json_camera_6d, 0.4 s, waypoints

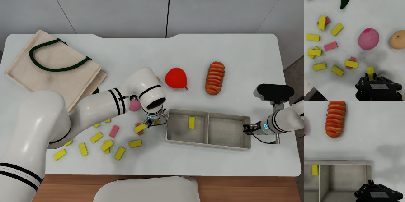R 347 112 773, 2 30 95, 99 10 -5, 2. L 13 69 799, 6 29 96, 67 -72 18, 19. Camera 841, -1 -30 -96
{"right": {"position": [0.347, 0.112, 0.773], "rotation": [0.110, -0.949, 0.295, 0.994, 0.101, -0.048], "gripper": 0.002}, "left": {"position": [0.013, 0.069, 0.799], "rotation": [-0.737, -0.634, 0.234, 0.673, -0.718, 0.176], "gripper": 0.019}}

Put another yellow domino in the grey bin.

{"right": {"position": [0.347, 0.112, 0.773], "rotation": [0.111, -0.949, 0.295, 0.994, 0.101, -0.048], "gripper": 0.000}, "left": {"position": [0.058, 0.071, 0.738], "rotation": [-0.517, -0.800, 0.303, 0.843, -0.538, 0.016], "gripper": 0.000}}
